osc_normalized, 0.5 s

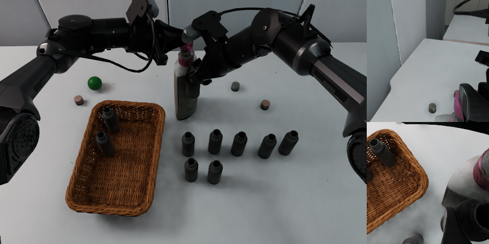R 457 -18 200, 29 56 -77, 75 -64 -18, 30. L 501 8 266, 32 -90 -29, -94 -34 1, 9. Camera 3 2 696, 55 1 -84, 0 -100 -1

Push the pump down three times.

[0.000, 0.000, 0.000, 0.000, 0.000, 0.000, 0.61, -0.006, 0.011, -0.213, 0.020, 0.068, 0.002, 0.83]
